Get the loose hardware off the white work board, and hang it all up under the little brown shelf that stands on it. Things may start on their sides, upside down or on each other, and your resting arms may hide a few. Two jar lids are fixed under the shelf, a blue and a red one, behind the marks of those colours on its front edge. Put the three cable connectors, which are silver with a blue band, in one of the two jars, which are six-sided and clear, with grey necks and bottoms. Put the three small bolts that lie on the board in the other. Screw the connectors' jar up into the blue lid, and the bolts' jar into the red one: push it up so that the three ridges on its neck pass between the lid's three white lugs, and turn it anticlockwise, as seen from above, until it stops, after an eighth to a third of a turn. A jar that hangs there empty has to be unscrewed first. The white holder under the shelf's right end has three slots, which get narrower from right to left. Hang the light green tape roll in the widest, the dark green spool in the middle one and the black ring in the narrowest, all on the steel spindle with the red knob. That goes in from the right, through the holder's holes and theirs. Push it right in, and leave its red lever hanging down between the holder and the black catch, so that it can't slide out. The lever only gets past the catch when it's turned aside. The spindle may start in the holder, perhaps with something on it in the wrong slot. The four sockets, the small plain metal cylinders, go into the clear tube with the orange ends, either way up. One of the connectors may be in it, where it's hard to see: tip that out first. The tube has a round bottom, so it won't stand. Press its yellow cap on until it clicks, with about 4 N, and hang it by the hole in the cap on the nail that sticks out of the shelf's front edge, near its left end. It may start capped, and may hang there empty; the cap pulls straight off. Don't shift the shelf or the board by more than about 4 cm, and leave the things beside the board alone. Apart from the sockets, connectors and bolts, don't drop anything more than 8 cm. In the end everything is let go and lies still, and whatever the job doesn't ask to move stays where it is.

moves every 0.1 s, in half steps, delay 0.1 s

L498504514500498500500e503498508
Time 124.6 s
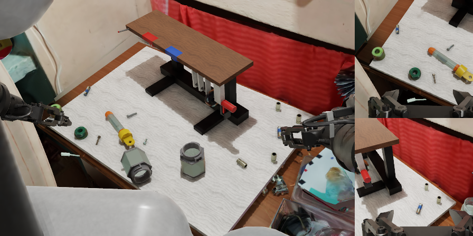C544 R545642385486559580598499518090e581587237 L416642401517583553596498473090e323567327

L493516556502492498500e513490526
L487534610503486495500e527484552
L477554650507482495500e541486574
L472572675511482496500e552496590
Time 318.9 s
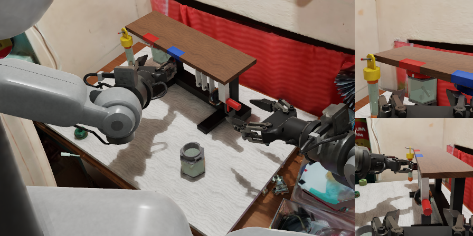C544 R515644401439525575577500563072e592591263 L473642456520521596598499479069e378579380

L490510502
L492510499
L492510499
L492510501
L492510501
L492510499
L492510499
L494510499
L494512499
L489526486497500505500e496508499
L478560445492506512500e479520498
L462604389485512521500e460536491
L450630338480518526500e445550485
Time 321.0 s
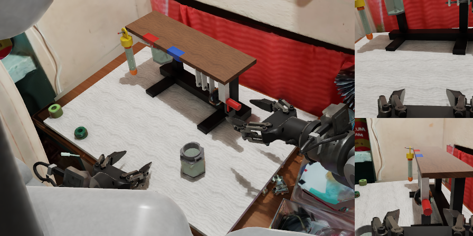C544 R515644401439525575577500563072e592591263 L458670396537544582588512454069e358594373

L493510495
L493510497
L493510497
L493510497
L493510497
L493510497
L493510497
L493508497
L496506499
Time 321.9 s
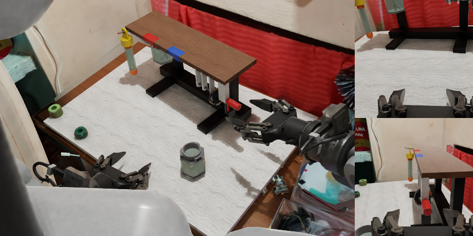C544 R515644401439525575577500563072e592591263 L458671395537545582588513453069e359594373

L498504498
hold
L534504486499506496500e520522509
L613502452497518484500e559566522
L673492421495524472500e590602525
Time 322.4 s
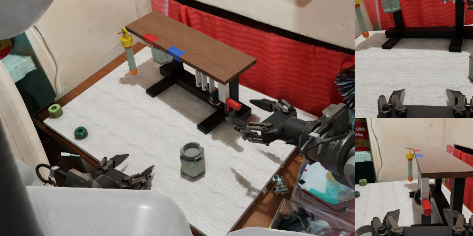C544 R515644401439525575577500563072e592591263 L468671391543543579585509448069e363599374

L646488428496518474500e578592515
L565494466496508487500e535544502
L511500496
L499500504
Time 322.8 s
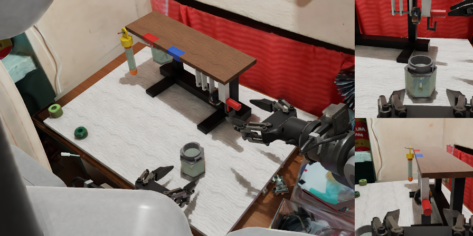C544 R515644401439525575577500563072e592591263 L486670382555540574581498441069e373611376

hold
hold
L504500510502496500500e513504502
L508502525504490501500e528510507
L513504526502490502500e532512507
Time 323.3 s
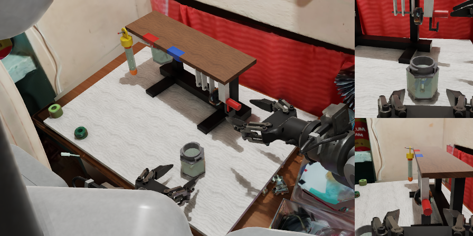C544 R515644401439525575577500563072e592591263 L486670384552539576583499444070e374611377

L509502515e517508503
L501500504
hold
hold
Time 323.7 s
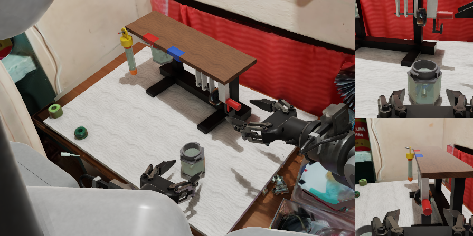C544 R515644401439525575577500563072e592591263 L487670386550539577584499446070e378612378

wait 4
L505504507
L509508515
L512508520e534464519
L512508520e543452523
L512504524
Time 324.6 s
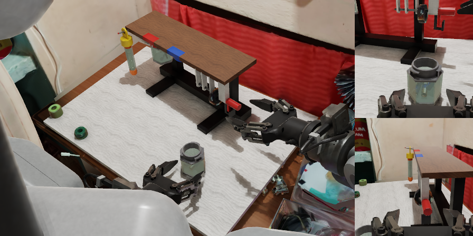C544 R515644401439525575577500563072e592591263 L489671389551539577584498446070e380609379

L510508523
L512508520e526476510
L512506522e530472511
L507502517
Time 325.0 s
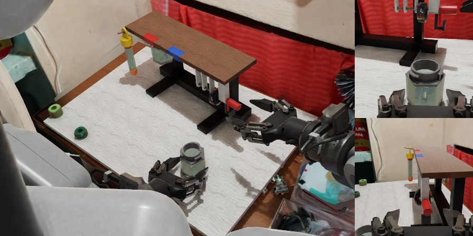C544 R515644401439525575577500563072e592591263 L492673392551539577584499446070e384604381

L501502508
L500500502500500500494
L500500502500498500494
L500500502500498500487
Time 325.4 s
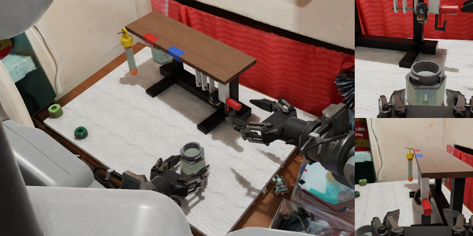C544 R515644401439525575577500563072e592591263 L492674393550539577584499446065e386603381

L502500502500500500487
L500500502500500500487
L500500502500500500490
L500500502500500500494
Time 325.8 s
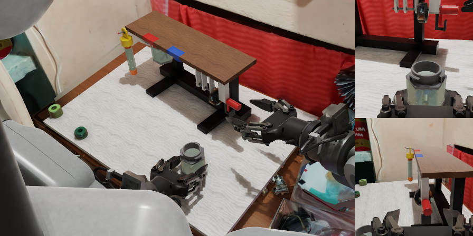C544 R515644401439525575577500563072e592591263 L492674393550539577584499446060e386602381

L500500502500500500494
L500464502500500500494
L500430502500500500504
L506438501
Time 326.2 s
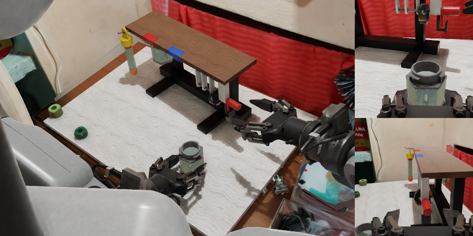C544 R515644401439525575577500563072e592591263 L491668393549540577585500447060e385600382

L506474499e505482503
hold
hold
hold
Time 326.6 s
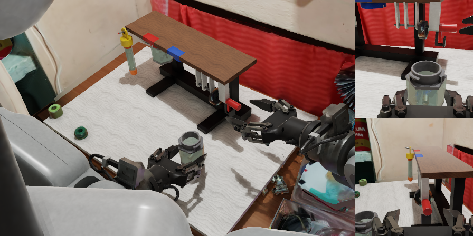C544 R515644401439525575577500563072e592591263 L492665393550539577584499446060e384596382

hold
L502498502e498500500
L506496509502504498500e487502498
L512494522501506494500e473502495
L512492536501508492500e460504491
L514488546502510489500e449504487
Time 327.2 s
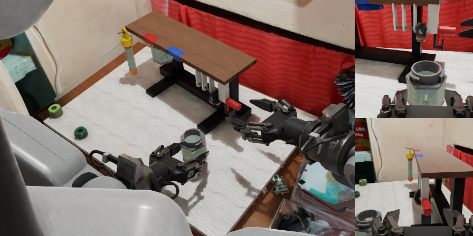C544 R515644401439525575577500563072e592591263 L494664396555537575581496442060e379596381

L509484553502510489500e442506482
L504484558502512489500e435506477
L496482562502514489500e430504473
L485486564503514491500e429504468
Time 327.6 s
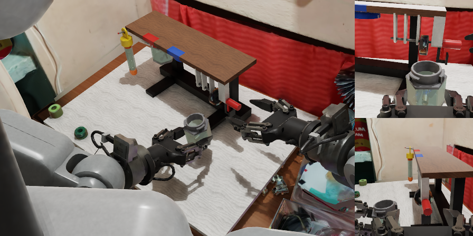C544 R515644401439525575577500563072e592591263 L496661406566532568574491433060e367597376

L476484563505514491500e429504466
L467486558503514493500e432504461
L459490554503514495500e434504461
L454490549503512495500e440502460
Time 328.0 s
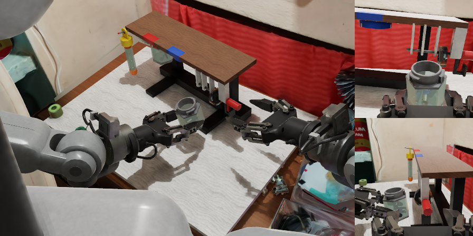C544 R515644401439525575577500563072e592591263 L491658416576527560564488424060e353597369

L450496541502510498500e449502462
L453496533500510498500e455502465
L458496526500508500500e464500470
L467498520e474500478
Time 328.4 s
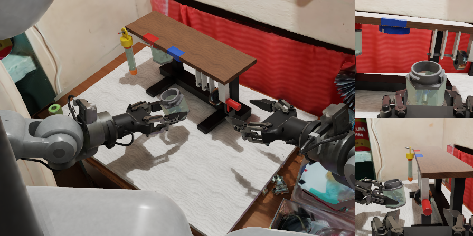C544 R515644401439525575577500563072e592591263 L482657422581526553557487419060e344598362

L480498512500502500500e485502486
L493500505e493502495
L497500505
hold
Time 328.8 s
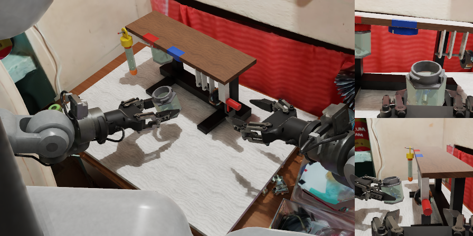C544 R515644401439525575577500563072e592591263 L480657423581526552557488419060e342598360

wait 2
L506500509502504500500e505502503
L517502529505512505500e519500517
L530502558508518511500e536496532
L538494581511522514500e552492544
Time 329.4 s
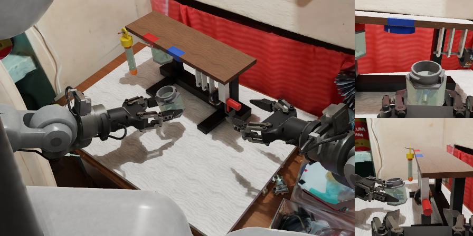C544 R515644401439525575577500563072e592591263 L484658426585528545549491413060e346597363

L538486593509524517500e561490546
L533480596507524515500e565488546
L524474589504518511500e561488538
L513476573500512510500e550488530
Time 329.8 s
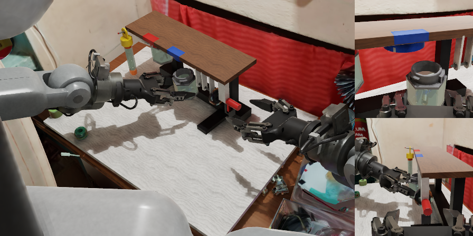C544 R515644401439525575577500563072e592591263 L492656441588536530532498405060e357596371

L506482548499506506500e531492517
L500488526e514496508
L497498509
hold
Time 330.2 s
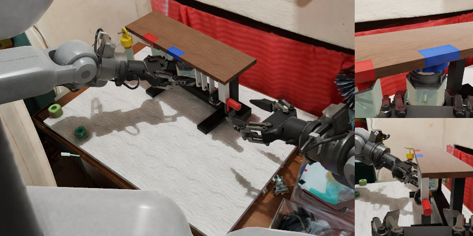C544 R515644401439525575577500563072e592591263 L493654447588538527530499405060e362595374

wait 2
L500494500500502500500
L500490500502504500500
L498488500
L498488500500502500500
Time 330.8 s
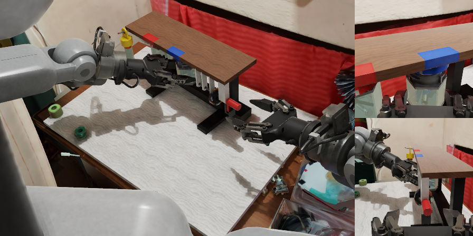C544 R515644401439525575577500563072e592591263 L493652447589538526528499404060e362594374

L500492498
L500496502
hold
hold
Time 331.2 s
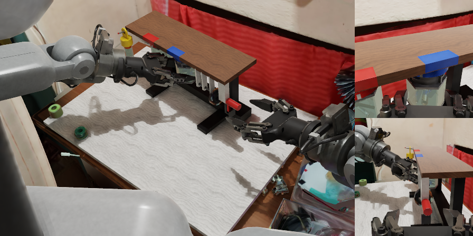C544 R515644401439525575577500563072e592591263 L493651447589539525527499404060e362593374

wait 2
L500494500
L500490500
L500486500502498500500
L502484500
L502486498500498500500
L500484498
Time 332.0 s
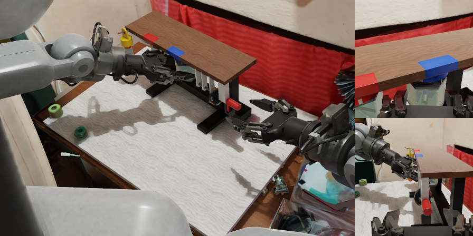C544 R515644401439525575577500563072e592591263 L493649447588539526529500404060e361592374

L500490498
L500494500
hold
hold
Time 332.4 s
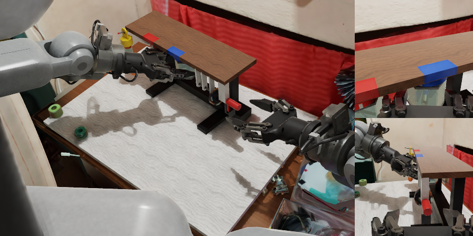C544 R515644401439525575577500563072e592591263 L493648447588539526529500404060e361592374

L500498500500496500500
L500496500
L502498498500494500500
L500498502500490500500
L502500498500486498500
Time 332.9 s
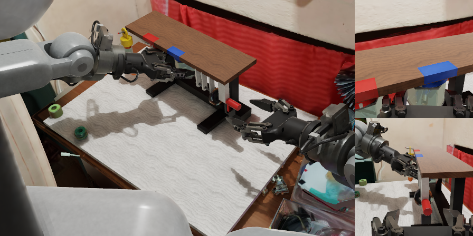C544 R515644401439525575577500563072e592591263 L493648447587539530533500406060e360592373

L500500500500484498500
L500500500500482500500
L498500500500480500500
L498500500500478500500
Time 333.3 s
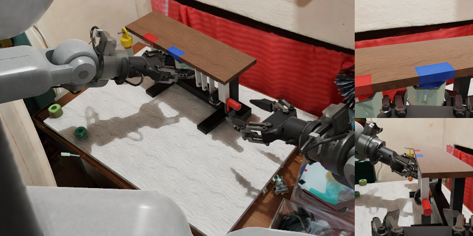C544 R515644401439525575577500563072e592591263 L493648448582539543547499411060e359592373

L498500500500476500500e500494500
L500500498500476500500e505492503
L500500498500478500500
L500500498500478500500
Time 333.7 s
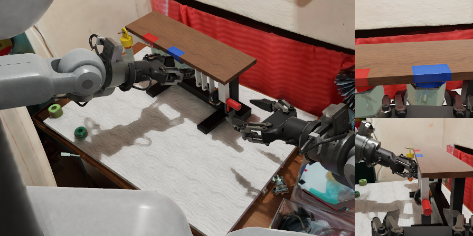C544 R515644401439525575577500563072e592591263 L492648448573539557562499421060e359592373

L500500500500478500500
L500502498500482500500
L500500498500484498500
L502500498500486498500e516492507
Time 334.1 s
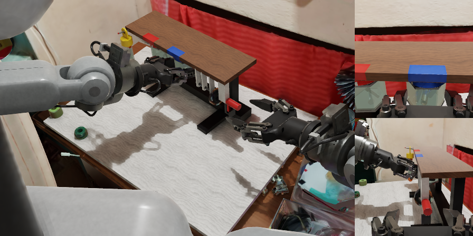C544 R515644401439525575577500563072e592591263 L492648449564539567572499431060e361593374

L502502500500488500500e516488509
L500502500502492502500
hold
hold
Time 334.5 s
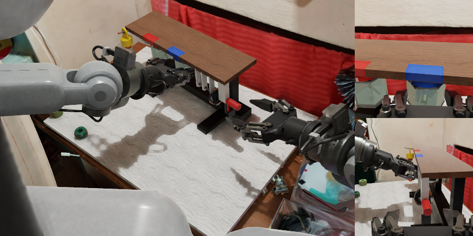C544 R515644401439525575577500563072e592591263 L492648449559538571577499436060e363593375

hold
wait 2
L502500498500500500509
hold
L500500500500500500514
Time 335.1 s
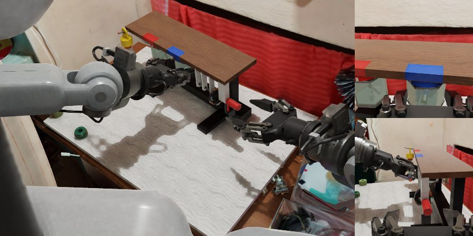C544 R515644401439525575577500563072e592591263 L492648449559538571577500436060e363593375

hold
L500500500500500500514
L500502500500500500506
hold
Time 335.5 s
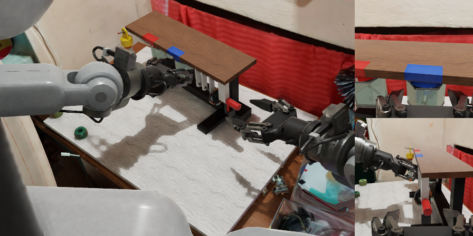C544 R515644401439525575577500563072e592591263 L492647449559538571577499436076e364592375

Le502490502
Le502490502
hold
hold
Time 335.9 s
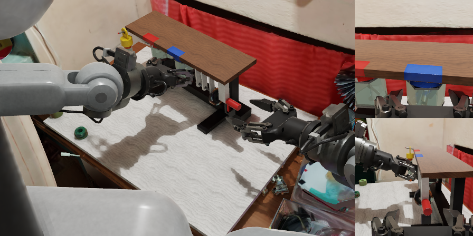C544 R515644401439525575577500563072e592591263 L492647449559538571577500436076e364591375

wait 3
L488492488
L477486475
L475484472
L481488473
